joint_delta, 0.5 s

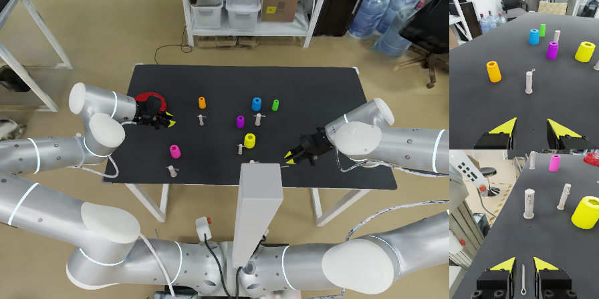R joints 13 -12 -9 138 4 54 -94, 400 -224 60, -13 69 -71, 98 19 0, 18. L joints 43 -18 -23 132 13 75 81, 549 268 105, 30 -64 -71, -90 -44 1, 31. Camera -85 8 969, 50 3 -87, 4 -100 -1

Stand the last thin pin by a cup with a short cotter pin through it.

R488511490493495485484499 L538525480453451461539499
